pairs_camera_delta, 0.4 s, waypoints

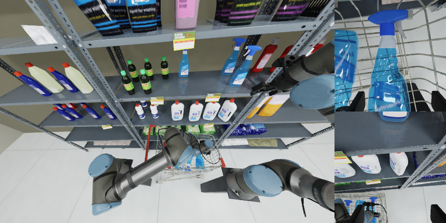R 514 -94 518, 11 26 96, 99 3 -12, 88. L 399 490 1077, 9 65 76, 99 5 -16, 88. Camera 479, -7 -65 -75

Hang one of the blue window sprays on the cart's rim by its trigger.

L: position x=-5 y=+33 z=+22 rotation rx=+0.2 ry=-1.2 rz=-0.4
